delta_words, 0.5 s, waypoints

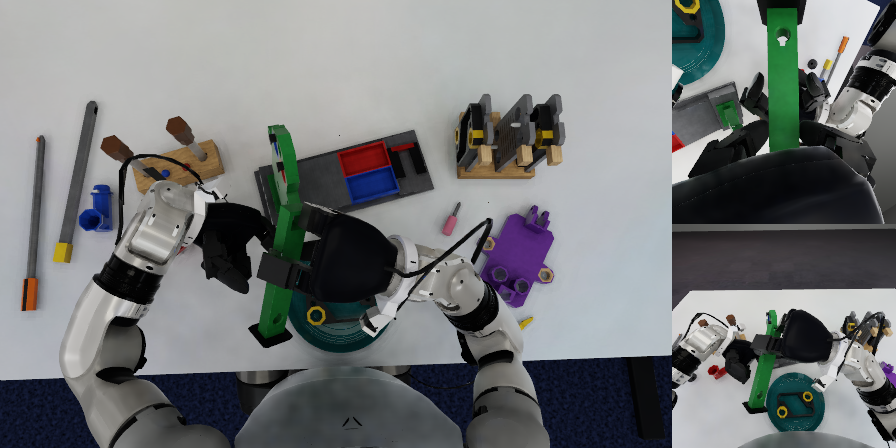R -51 475 64, -67 70 26, -74 -62 -24, 27, tips -12 65 124, -13 100 122, -48 41 56. L -83 522 37, 52 -29 -80, 74 62 25, 48, tips 11 49 125, 13 107 133, 47 35 55. Camera 692, 1 98 20, 100 -1 0

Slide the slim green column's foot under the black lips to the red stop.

R right 0 tipaway 0 close 14t500500500i500500500 L right 15 up 7 near 22 ccw 1 tipright 1 close 4t500500500i500500500
